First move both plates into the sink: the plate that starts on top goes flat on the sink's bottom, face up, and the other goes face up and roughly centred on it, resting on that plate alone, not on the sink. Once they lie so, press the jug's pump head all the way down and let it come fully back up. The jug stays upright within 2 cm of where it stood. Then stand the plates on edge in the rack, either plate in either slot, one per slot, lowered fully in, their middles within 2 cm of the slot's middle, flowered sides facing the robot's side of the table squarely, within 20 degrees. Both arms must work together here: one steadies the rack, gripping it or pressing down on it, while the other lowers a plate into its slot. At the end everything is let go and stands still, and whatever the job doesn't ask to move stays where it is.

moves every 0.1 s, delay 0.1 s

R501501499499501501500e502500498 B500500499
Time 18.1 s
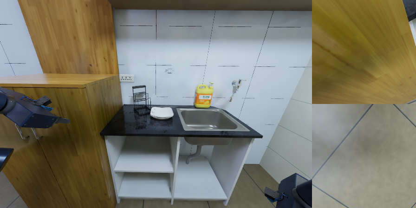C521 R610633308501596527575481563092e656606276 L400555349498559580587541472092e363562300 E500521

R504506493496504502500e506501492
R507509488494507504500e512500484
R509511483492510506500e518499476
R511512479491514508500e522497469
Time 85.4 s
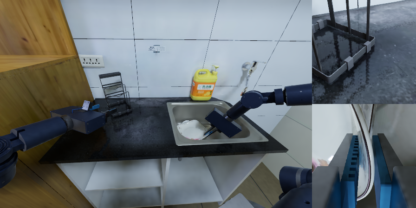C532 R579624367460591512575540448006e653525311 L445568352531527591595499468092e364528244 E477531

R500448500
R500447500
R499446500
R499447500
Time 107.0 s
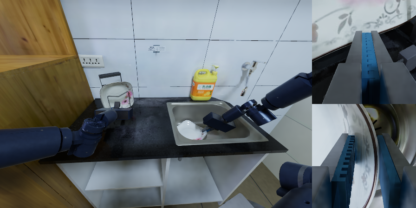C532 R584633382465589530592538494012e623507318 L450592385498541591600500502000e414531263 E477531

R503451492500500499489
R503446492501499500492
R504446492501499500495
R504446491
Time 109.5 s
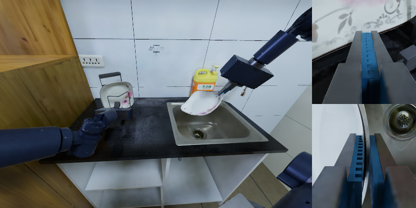C532 R579557369472589535595531497004e592484274 L451592385498541591600500502000e414531264 E477532

R499503525510497489496e494500500
R497501528512496488496e493500501
R495499531514495487496e493500500
R492495532515494486496e493500500
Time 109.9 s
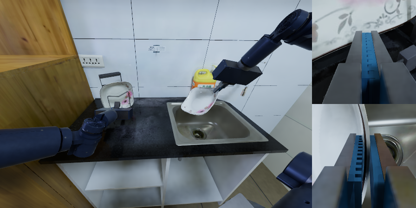C532 R579558381484586549599514506004e590484274 L451592385498541591600500502000e414531264 E477532

R486490533517493486496e492500500
R480486533518491486496e492500499
R474482531519490487496e492500500
R467478528520489488496e492500500
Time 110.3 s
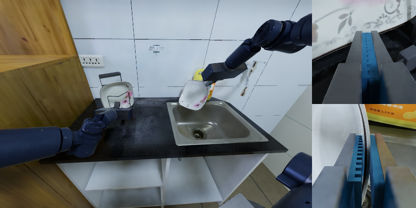C532 R572553395494573568598490519004e587484274 L451592385498541591600500502000e414531264 E477532

R460475524520488488496e492500500
R453470520521487489496e492500500
R447468514521486491496e492500500
R441466508522485493496e492500500
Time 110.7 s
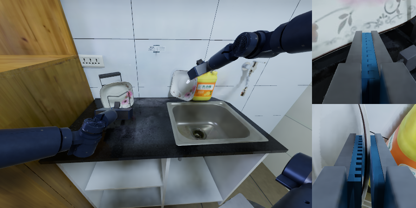C532 R554542405490550586589466530004e583484274 L451592385498541591600500502000e414531264 E477532

R439467500521485494496e493500500
R436467492520484495496e493500500
R437467485519484497496e495500500
R438469479519484497496e494500500
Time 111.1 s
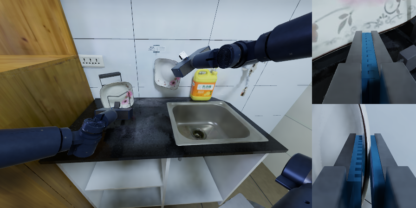C532 R527528404471522593578449536004e580484274 L451592385498541591600500502000e414531264 E477532

R442471474517485499496e494500500
R446472470516486500496e495500500
R452475469514487501496e496500500
R459480470511489502496e496500501
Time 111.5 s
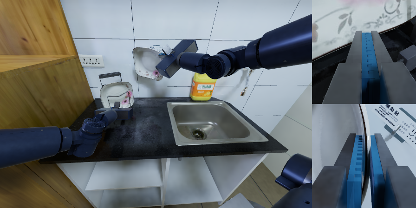C532 R503515393451500587569438538004e578485274 L451592385498541591600500502000e414531264 E477532

R466483473509490501496e497500501
R473486476508492501496e497500500
R481489482506494501496e498500500
R489494490503496501496e499500500
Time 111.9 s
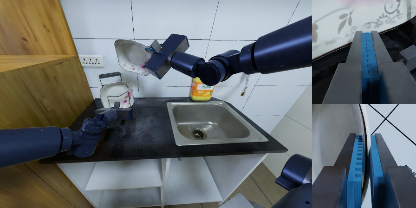C532 R489508382440488579565434539004e577485274 L451592385498541591600500502000e414531264 E477532

R495497495e499500500
R499499498
hold
hold
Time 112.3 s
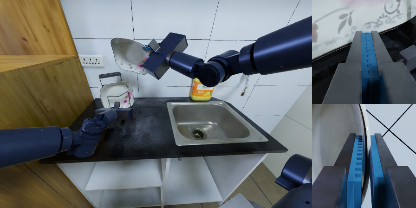C532 R488507380439486578564434539004e577485274 L451592385498541591600500502000e414531264 E477532

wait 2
R497499499e498500500
R493498499501498501496e498501503
R487496498502495501496e499501509
R482494498502493500496e500501513
R478492497503491500496e501501517
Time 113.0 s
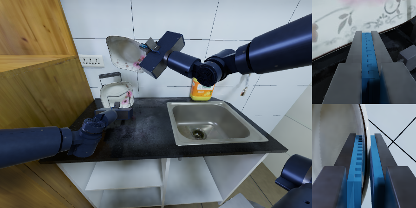C532 R483506379435484574562433540005e576485276 L451592385498541591600500502000e414531264 E477532

R475493496503489500496e500502520
R473494495503488500496e500503523
R474494495504488500496e500505526
R475494496504487500496e500506528
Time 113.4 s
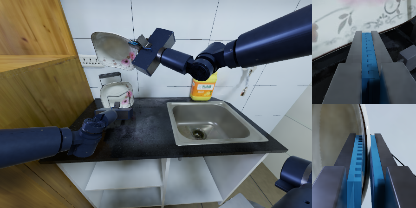C532 R472502377423480561555431547004e576486285 L451592385498541591600500502000e414531264 E477532

R477499498504486499496e499508530
R479501499504486499496e500510531
R483507501504487498496e500511531
R486510503503488497496e501512530
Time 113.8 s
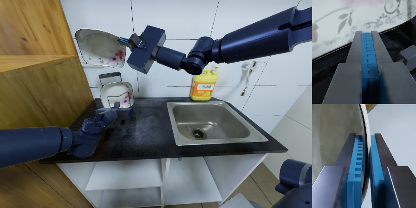C532 R462501375412477542544428553004e576490298 L451592385498541591600500502000e414531264 E477532

R490512506503489496496e502513530
R494518509503490495496e501514528
R497522511502491495496e501515527
R500523513501493494496e502515525
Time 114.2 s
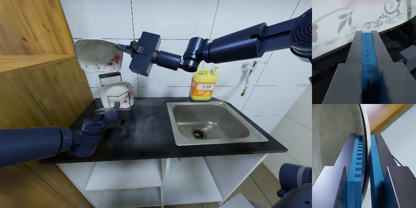C532 R458507378405482526531424557004e576496310 L450592385498541591600500502000e414531263 E477532

R503526515501494493496e503515522
R505526516501495494496e502515521
R506526516500497494496e502513518
R507522515500497494496e502512515
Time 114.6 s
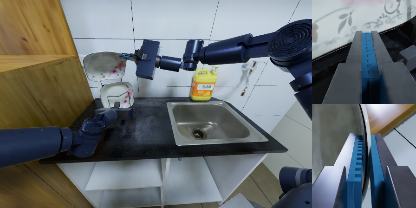C532 R460518384402490518519421558004e577501319 L450592385498541591600500502000e414531263 E477532

R506519512500498495496e501510512
R505514509501499497496e501507508
R503509505e500504505
R501503502e500502502
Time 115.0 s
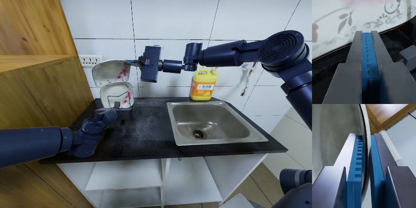C532 R462525389401496515512420559004e577505324 L450592385498541591600500502000e414531263 E477532

hold
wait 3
R500504501
R500508501
R500509500
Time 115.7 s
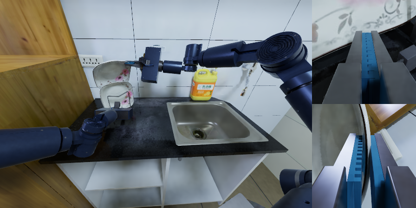C532 R462526389401496515513420559004e577506325 L450592385498541591600500502000e414531263 E477532

R499509500
R499510500
R500510500
R500509500
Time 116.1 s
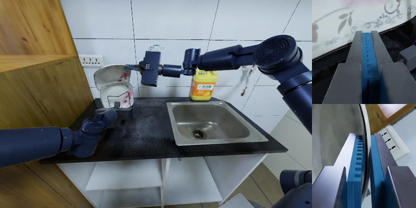C532 R462530389401496515512420559005e577507326 L450592385498541591600500502000e414531263 E477532

R500509501
R500509501499500499496
R499510501
R499505501
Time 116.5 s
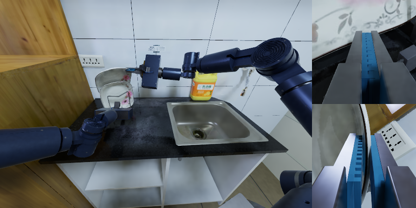C532 R462534390401497515512420559005e577509327 L450592385498541591600500502000e414531263 E477532

R499505501498500499496
R498507502497500498496
R498508503498500498496
R498507502498500498496
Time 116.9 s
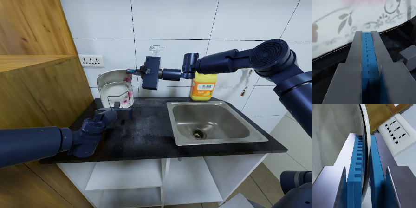C532 R462537392401499516511422561005e577509328 L450592385498541591600500502000e414531263 E477532

R498507502497500498496
R497507503498500498496
R497506503498500498496
R498506503497500498496
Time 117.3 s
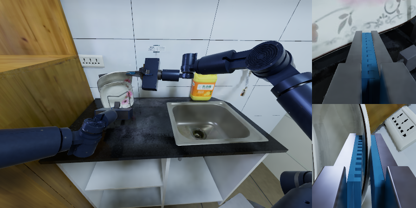C532 R461540393401502516509424564005e575510328 L450592385498541591600500502000e414531263 E477532

R498505502497500498496
R498504502
R497503502498500499496
R498503502497501498496
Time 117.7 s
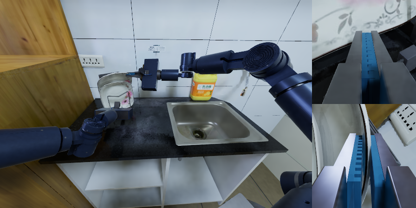C532 R461541394401505516507426567005e573511328 L450592385498541591600500502000e414531263 E477532

R498503502498501498496
R498503502498500498496
R498503502498500498496
R497504502498501498496
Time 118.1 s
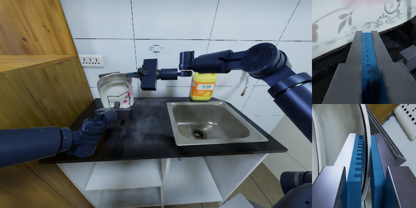C532 R460542394402508516506429570005e572511328 L450592385498541591600500502000e414531263 E477532

R497504502497501498496
R498504502
R499503501
R499503501499500499496
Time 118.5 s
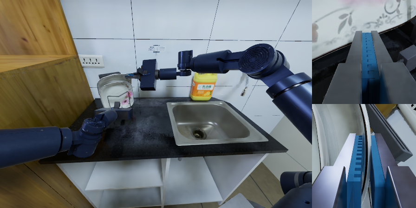C532 R459544395402511517505431572005e570511327 L450592385498541591600500502000e414531263 E477532

R499503502498501499496
R499503501498501499496
R499502501
R499502501
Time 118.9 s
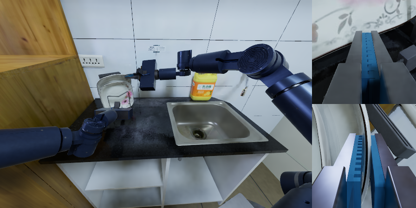C532 R458544395402512517505433574005e569512327 L450592385498541591600500502000e414531263 E477532

R499502501499500499496
R499502501
R499502500499500499496
hold
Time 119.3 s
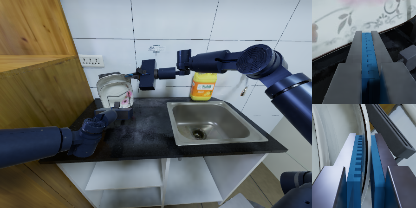C532 R458544396402513517504434575005e569512327 L450592385498541591600500502000e414531263 E477532

R500502501
R500503501
R500503500
R500503500
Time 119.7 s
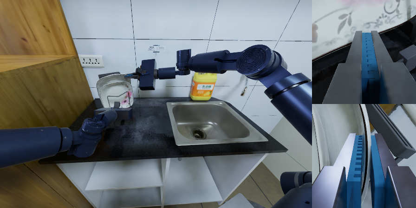C532 R458544396402513517504434575005e568512327 L450592385498541591600500502000e414531263 E477532

R500503500499500499496
R500503501
R499504501
R500503500
R500500500
